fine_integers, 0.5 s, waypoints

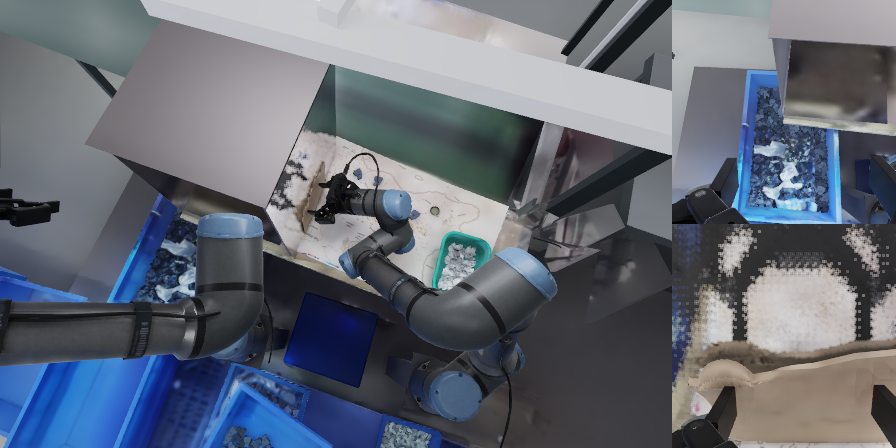R 446 180 164, 9 80 -60, 99 -11 0, 88. L 170 612 606, 47 1 -88, -1 -100 -2, 87. Camera 67 20 1260, 28 7 -96, 24 -97 0
44581,18037,16400,-17728,-15788,-8867,8760,17050,61183,60558,-30347,203,-7565,8695

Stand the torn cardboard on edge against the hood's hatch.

44412,16464,17672,-17708,-15785,-8869,4760,17056,61184,60554,-30341,208,-7559,8760
